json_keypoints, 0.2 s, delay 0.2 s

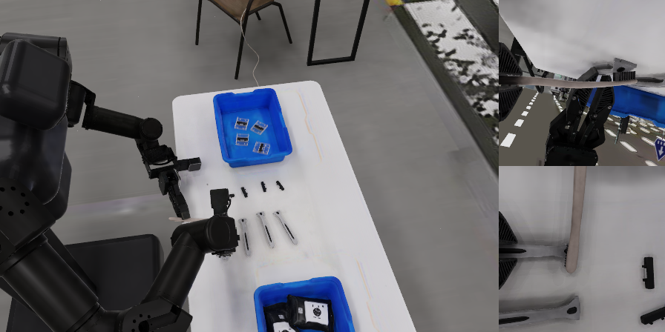R 386 -64 21, 2 38 -93, 100 -4 1, 14. L 277 24 52, 30 -95 -8, 25 -1 97, 10. Camera 377 -625 1163, 9 59 -81, 99 -16 0
{"right": {"points": [383.2, -108.7, 131.7, 369.0, -62.9, 20.4, 402.6, -64.3, 20.6]}, "left": {"points": [241.2, 138.3, 61.9, 280.4, 24.0, 66.7, 272.9, 24.2, 37.5]}}

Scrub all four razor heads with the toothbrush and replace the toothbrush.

{"right": {"points": [382.3, -109.7, 130.0, 374.4, -64.7, 18.6, 394.4, -65.6, 18.6]}, "left": {"points": [221.2, 139.7, 63.4, 258.7, 25.3, 62.5, 253.6, 25.5, 43.1]}}
